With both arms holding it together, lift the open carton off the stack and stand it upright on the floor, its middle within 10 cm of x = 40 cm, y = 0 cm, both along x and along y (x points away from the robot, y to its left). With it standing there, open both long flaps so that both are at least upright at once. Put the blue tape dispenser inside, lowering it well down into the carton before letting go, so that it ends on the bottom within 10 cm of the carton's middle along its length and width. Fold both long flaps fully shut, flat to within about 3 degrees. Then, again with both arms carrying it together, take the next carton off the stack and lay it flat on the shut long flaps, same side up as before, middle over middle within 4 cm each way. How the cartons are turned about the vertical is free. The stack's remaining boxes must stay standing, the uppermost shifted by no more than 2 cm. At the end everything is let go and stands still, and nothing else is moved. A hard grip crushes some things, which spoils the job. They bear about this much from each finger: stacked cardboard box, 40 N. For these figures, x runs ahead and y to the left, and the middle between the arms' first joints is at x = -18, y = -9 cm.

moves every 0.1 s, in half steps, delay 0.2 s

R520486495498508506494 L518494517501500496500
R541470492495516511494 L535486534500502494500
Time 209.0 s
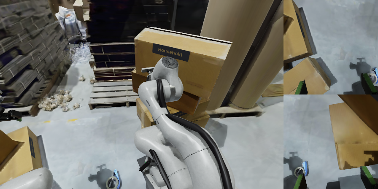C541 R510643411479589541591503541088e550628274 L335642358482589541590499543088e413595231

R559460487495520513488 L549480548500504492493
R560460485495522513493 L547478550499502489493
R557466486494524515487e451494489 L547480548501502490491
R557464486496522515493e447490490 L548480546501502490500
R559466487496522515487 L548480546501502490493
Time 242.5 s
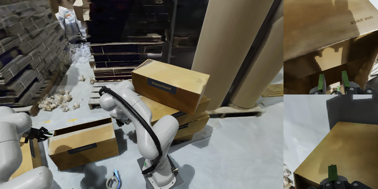C541 R435785469459587528527541413001e465630401 L300768421556577530469486594030e335637347

R506448479495502495500 L490478545508500502500
R502446478495502495500 L491484543508500502500
R507450475493502494500 L490488547508498502500
R502452478495502495500 L490488545508498502500
R499444481 L491494543506500500500
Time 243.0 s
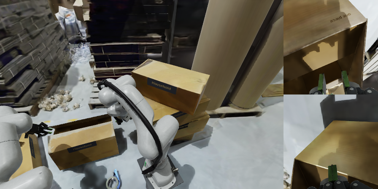C541 R436772463466590525527535410001e468618398 L297763431554576535469479593030e335640347

R504448476497502497500 L490498547506500500500
R504452478 L491500543
R499444479496500499500 L493502525504500501500
R502448476 L495498511
R504452478496500499500 L496498509
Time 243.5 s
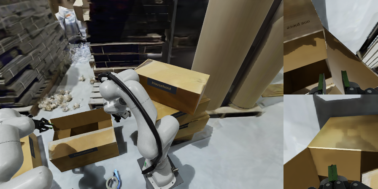C541 R436758459468592524526533409001e474606394 L295762441553575539470474592030e334647347

R499444479 L504512493
R503448474496500501500 L511522474498500499500
R502452478 L508518471
R505446481 L510516470498500499500
R508446477499500502500 L513522464496500499500
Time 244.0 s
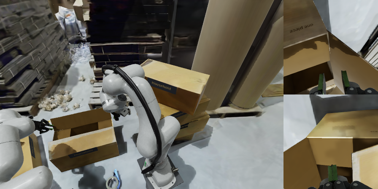C541 R437744453467592522526531409001e482595390 L295766437553575538470475592030e333647347

R506450479 L513524464
R511444480498500506500 L511522466498500499500
R517446482 L512518464499498498500
R515450483499498504500 L512520464
R515446481498498506500 L512520464498500499500
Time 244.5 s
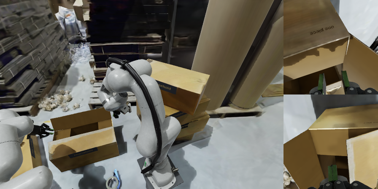C541 R439731448465591522525531408001e491584382 L298772428554576536469478593030e333644347

R519448484498500506500 L515518460496500499500
R521452489 L513518464
R521448485500500506500 L513516460496500499500
R524450486498500506500 L513512458496500499500
R523452492498498506500 L513512460
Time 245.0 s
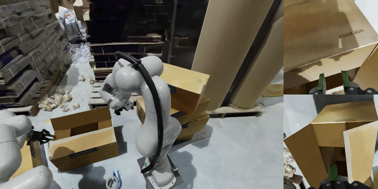C541 R444718444462590521523532408001e502576370 L301778419555576534469481593030e333642346

R527448491498498506500 L513506458
R530450489498500506500 L516498457498500499500
R527454493 L515496458
R532446490500502506500 L516476461503498505500
R537442491 L522460456506498510500
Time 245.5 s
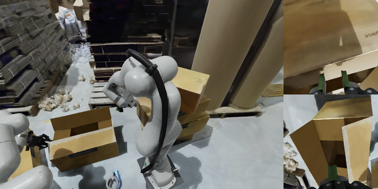C541 R451704442457588521522533408001e514571356 L304779407555577532469484594030e333635344

R548426490498502506500 L528436441504498507500
R551424488498502506500 L528426439
R548436492498504506500 L522442446
R545442495499504504500 L522462448
R530458495 L518480463
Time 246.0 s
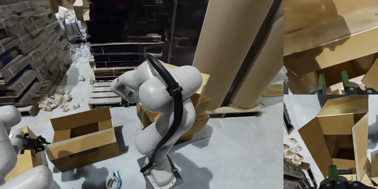C541 R461688440453585522516533407001e527570337 L309766394552578534469480593030e335619340

R530462497499502502500 L516486469
R528468497498504501500 L514488471
R530466497 L517490467
R523470498 L513490472
R513486499500502500500 L509492488
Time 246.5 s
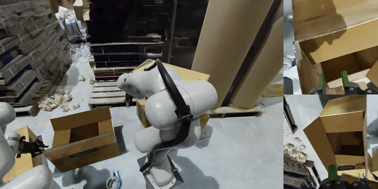C541 R469677439452585523513532406001e531573324 L312763385552578534469480593030e337611336

R512488501 L509494490
R513488499 L509496488
R515484500 L510496484
R513486499499500502500 L510496486
R510488501 L507496487
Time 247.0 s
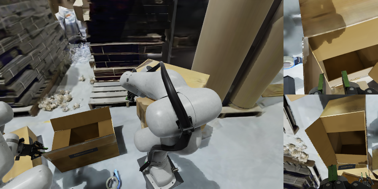C541 R472674439452585523512532406001e532575318 L314762381552578534469480593030e337609335

R512488501e486506484 L507496487
R512486501500502500500e484506481 L507496487
R506490502 L506496493
R499496502 L504496499
L503496503
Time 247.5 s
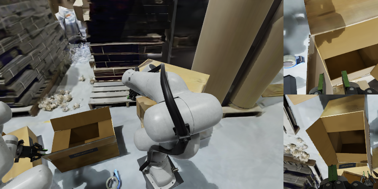C541 R475671438451584523510532406001e531576315 L315762378552578534469480593030e337608334

L503498503
L504498501
hold
hold
hold
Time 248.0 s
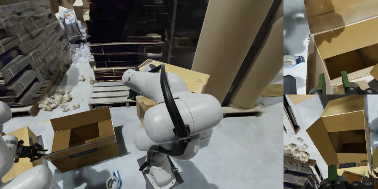C541 R475672438452584523510532406001e530577315 L315762378552578534469480593030e337607334

hold
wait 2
R521482497500502500500 L494472509
R540462496499504502500 L488444515
R552454493497506503500 L489422518
R544460491 L491426510498504501500
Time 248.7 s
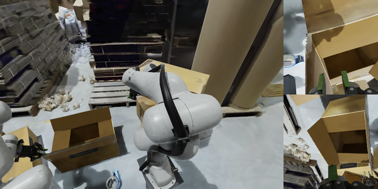C541 R478668439452584524509532406001e530578313 L314756381552578535469479593030e339605332

R541470494498504499500 L494436509
R547464494498506501500 L516444508499512504500
R554460491498506501500 L539450500500520506500
R558462492498506501500 L560470493499524510500
R558464492498506501500 L558482492501526511500
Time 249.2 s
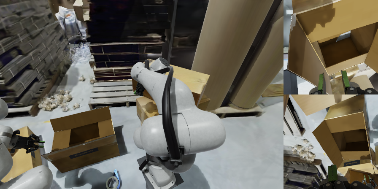C541 R490658438451583526503531405001e528582304 L319740384554579530478478595030e347594328

R560466493498508501500 L559490489501526511500
R562466491498508501500e481510485 L557490488499526512500
R562470493498506501500 L559490489498526514505
R562472493496506501500 L561490489498526514505
R562472493496506501500 L557496486499526512505
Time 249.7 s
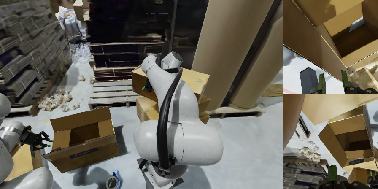C541 R506650437452583528496530405001e525584300 L336736383552584518504477597032e357586325

R562474493496508499500 L556498484499526512500
R564476494498508499500 L558502484499526512500
R564478494498508499500 L558506484499526512500
R566480494498506501500 L556510482497524510500
R567482497496506501500 L555512481497522510500
